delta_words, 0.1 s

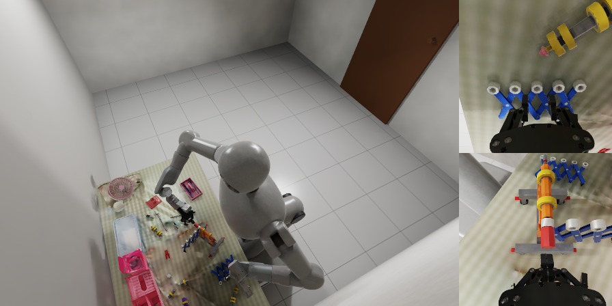R -225 1474 612, 61 65 -46, -60 -1 -80, 0. L 10 1565 335, -11 98 14, -78 0 -62, 28. Camera 1615, 0 79 61, 100 0 0

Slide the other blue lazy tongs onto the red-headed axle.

R right 0 L left 1 down 16 away 2 tipaway 0 open 1
